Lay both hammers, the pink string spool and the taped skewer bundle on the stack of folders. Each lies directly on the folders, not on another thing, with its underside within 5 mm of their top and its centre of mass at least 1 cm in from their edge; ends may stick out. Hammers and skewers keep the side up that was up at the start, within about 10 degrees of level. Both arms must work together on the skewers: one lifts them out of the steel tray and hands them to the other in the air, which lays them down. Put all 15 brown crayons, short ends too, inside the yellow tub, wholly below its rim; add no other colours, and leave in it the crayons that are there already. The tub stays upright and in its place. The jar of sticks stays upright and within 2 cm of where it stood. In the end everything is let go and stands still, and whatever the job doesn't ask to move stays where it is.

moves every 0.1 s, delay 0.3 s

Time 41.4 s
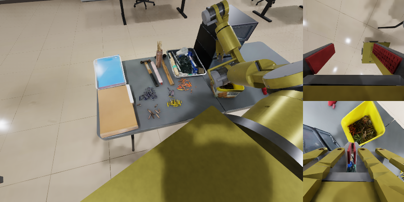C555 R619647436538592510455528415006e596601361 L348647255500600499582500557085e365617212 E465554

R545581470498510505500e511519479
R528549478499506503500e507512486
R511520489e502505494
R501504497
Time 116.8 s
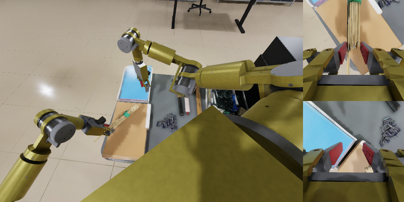C555 R493666392509600497551492414050e547593355 L445670320526591531578499437033e400617226 E465554

R605536575510525503500e549511503
R593524559509520501500e539507501
R562514534506512500500e524503500
R525505511502504500500e510502499
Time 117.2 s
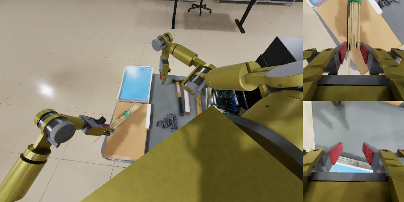C555 R527686429498600507514507401050e567600358 L446670320526591531578499437033e400617226 E465554

R505501501
hold
hold
hold
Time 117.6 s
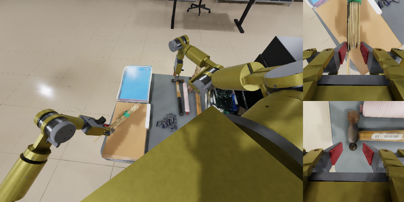C555 R549691442500599515499515401050e577602358 L445670320526591531578499437033e400617226 E465554

hold
L499503498500499501490e502503497
L496511490500494501490e506512488
L494518481500488501490e511523475
L492523472499483501490e517530464
L492522467500480500490e520531458
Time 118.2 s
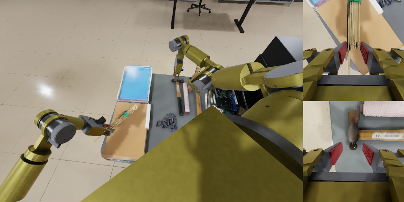C555 R549691442500599515499515401050e577602358 L445671320525591532579500439033e402619224 E465554

L492519464501480499490e521529453
L492516464500481498490e521524455
L494512469500484498490e518516464
L495506480500490499490e511509477
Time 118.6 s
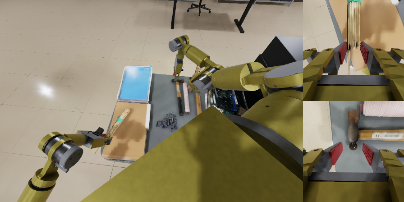C555 R549691442500599515499515401050e577602358 L441679308514591538593502462033e408630210 E465554

L499502492499497499490e504503492
L501500498
hold
hold
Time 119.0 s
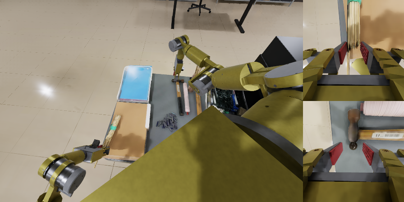C555 R549691442500599515499515401050e577602358 L438683298508591540598500481033e415636196 E465554

hold
L502504499501498500490e507503492
L507513494503493500490e523508477
L511518488504490499490e534509466
L508514488503493500490e528506472
L506507493e513502487
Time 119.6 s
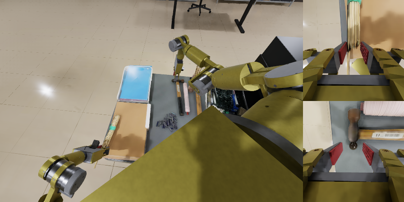C555 R549691442500599515499515401050e577602358 L438684297506590542599501484033e417637194 E465554

L502502497
hold
hold
hold
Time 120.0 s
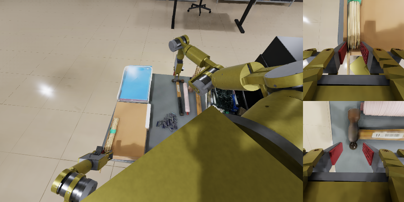C555 R549691442500599515499515401050e577602358 L441689293503589545600501493033e426639185 E465554

L501500500500500500522
L500500500500500500522
L500500500500500500520
L500500500500500500507
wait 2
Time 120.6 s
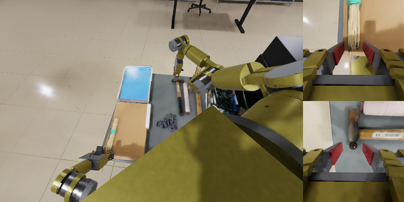C555 R549691442500599515499515401050e577602358 L441689294503589545600501493049e426639185 E465554

hold
L500494500
L500488500
L501485501
L500485501
L500485501
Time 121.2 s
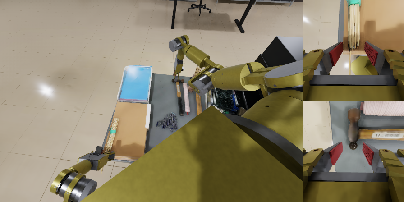C555 R549691442500599515499515401050e577602358 L441688293503589545600501493053e426639185 E465554

L500492501
L500498501
hold
hold
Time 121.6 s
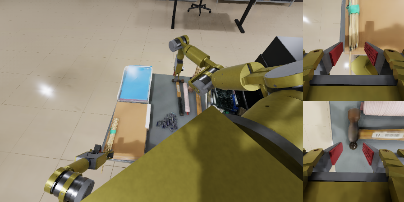C555 R549691442500599515499515401050e577602358 L441682293503589545600500493053e427639188 E465554

L476497513502498504500e488499507
L420486542507495513500e461495521
L378468562512492519500e442489530
L395465550511492516500e451487524
L453482521505496507500e478493511
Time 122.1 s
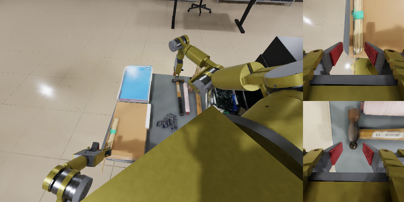C555 R549691442500599515499515401050e577602358 L438681296501588547600502494053e426638189 E465554

L491496504
hold
hold
hold
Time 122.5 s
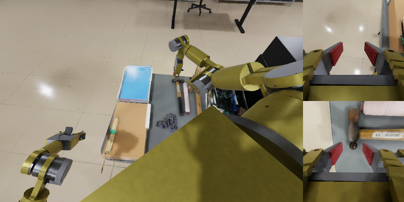C555 R549691442500599515499515401050e577602358 L399670314478579557597523505053e408635198 E465554

R499509501e496498501
R498527503e491495503
R499530502e491494503
R500513500e496497502
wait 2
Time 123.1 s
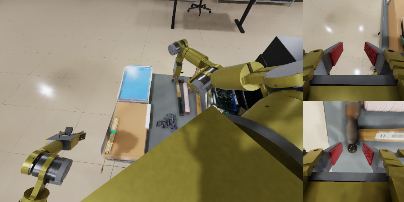C555 R549699442500599515499515401050e575602358 L399670314478579557597523505053e408635198 E465554

hold
hold
R500500500500500500460
R500500500500500500460
R500500500500500500461
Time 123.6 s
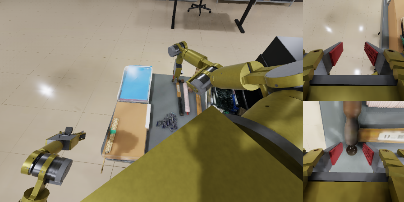C555 R549701442500599515499515401050e574601359 L399670314478579557597523505053e408635198 E465554

R500500500500500500473
R500500500500500500473
R500500500500500500473
R499494500
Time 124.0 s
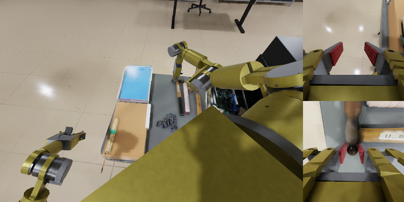C555 R549701443500599515499515401028e574601359 L399670314478579557597523505053e408635198 E465554

R498488500
R497486501
R497487501
R497486501
R498486500
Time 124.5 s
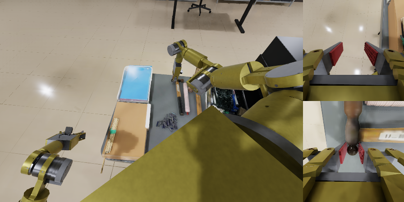C555 R547698442499599514500514401028e574601359 L399670314478579557597523505053e408635198 E465554

R498489501
R499495501
hold
hold
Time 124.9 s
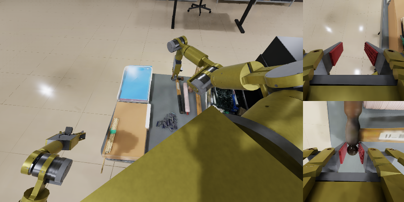C555 R547692442499599514500514401028e575601359 L399670314478579557597523505053e408635198 E465554

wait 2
R495499497e498502499
R479495487500501499490e494506495
R460489473499502498490e489510492
R446484459499502498490e484514488
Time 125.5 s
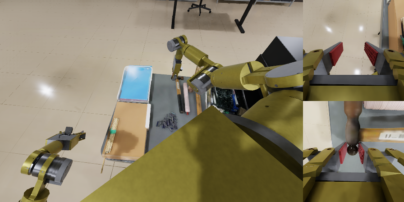C555 R546691442499599514500514401028e575601359 L399670314478579557597523505053e408635198 E465554

R438480448500502499490e482519483
R439480440501502500490e482520481
R445479436501502501490e483518480
R453479440500502502490e484515482
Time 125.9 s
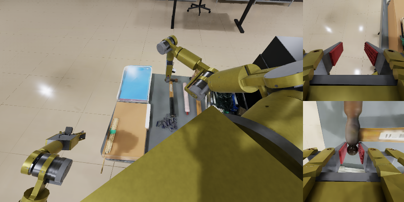C555 R529685428503599513495513401028e570606355 L399670314478579557597523505053e408635198 E465554

R466483451500502502490e487511486
R481488470e492507491
R493496488e497502496
R498499498
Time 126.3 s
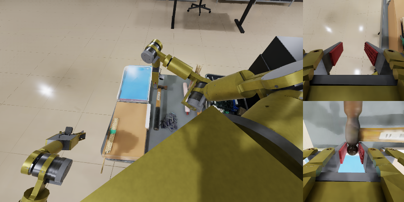C555 R508676402502599514490514401028e563613348 L399670314478579557597523505053e408635198 E465554

hold
hold
hold
R483509476500500499490e489507489
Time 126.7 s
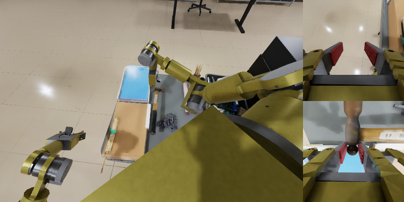C555 R504675397501599514490514401028e561614345 L399670314478579557597523505053e408635198 E465554

R447521421499498498490e465518463
R420520379499496500490e450522442
R434507399500497503490e460514450
R471501454e483505477
R494500491
hold
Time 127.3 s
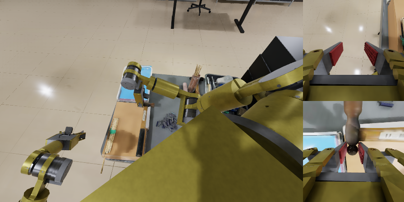C555 R483681364502599514491514401028e549620331 L399670314478579557597523505053e408635198 E465554

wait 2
R500508501e502501500
R501524502500499499490e506504499
R502527502e507505498
R503514501e504503499
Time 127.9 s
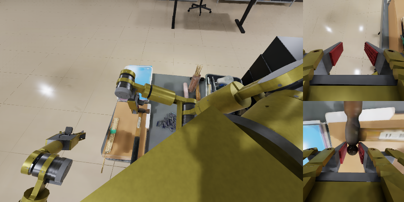C555 R478681357501599514492514401028e545621326 L399670314478579557597523505053e408635198 E465554

R501503500
hold
hold
hold
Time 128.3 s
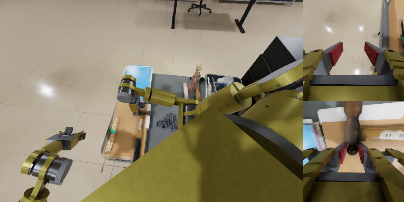C555 R479689358502599514493514401028e547623325 L399670314478579557597523505053e408635198 E465554

R500500500500499500523
R500500500500499500523
R500500500500500500521
R500500500500500500507
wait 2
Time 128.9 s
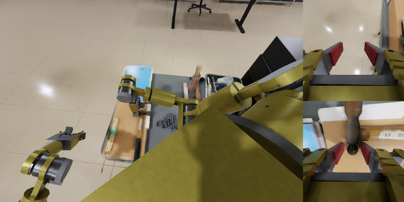C555 R479689358502599514494514401046e547623325 L399670314478579557597523505053e408635198 E465554

hold
R500494499
R500488500
R500486500
R500486500e501493513
R499486500e502492516
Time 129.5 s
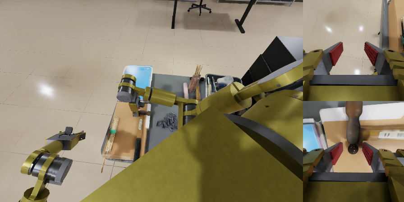C555 R479687358502599514494514401049e547622326 L399670314478579557597523505053e408635198 E465554

R500492503
R499498501
hold
hold
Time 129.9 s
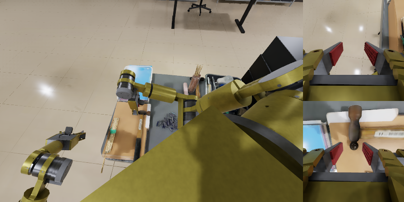C555 R478681358501599514494514401049e547620330 L399670314478579557597523505053e408635198 E465554

R509499503498506501500e506503500
R530498509494521503500e519509501
R553495517492536505500e533514501
R566492522492542505500e540515500
R565492521493538504500e537512499
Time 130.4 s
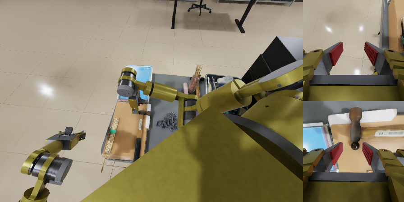C555 R481680359501599512485512402049e549621330 L399670314478579557597523505053e408635198 E465554

R545494514496525502500e525508499
R518497506499510501500e510503499
R503499501
hold
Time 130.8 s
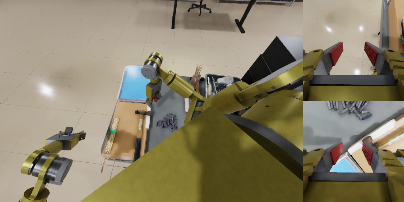C555 R506677368498600502435500424049e562626330 L400670314478579557597523505053e408635198 E465554

hold
hold
R512508506499506499500e510502501
R544526520497520499500e536505502
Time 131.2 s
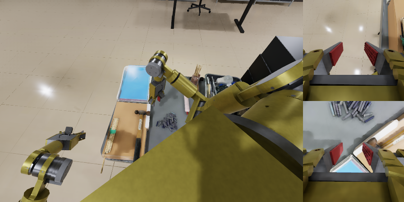C555 R509676369497600501431499427049e566627330 L399670314478579557597523505053e408635198 E465554

R584540537497536498500e566506502
R613539551500546497500e583500502
R620526555504546497500e584491500
R606509550506539498500e570486499
R568499532505523499500e542488499
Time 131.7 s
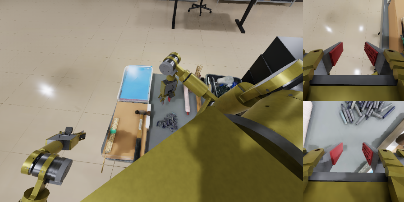C555 R526686377497600499413497451049e579628331 L399670314478579557597523505053e408635198 E465554

R529497514502508499500e517494500
R506500502
hold
hold
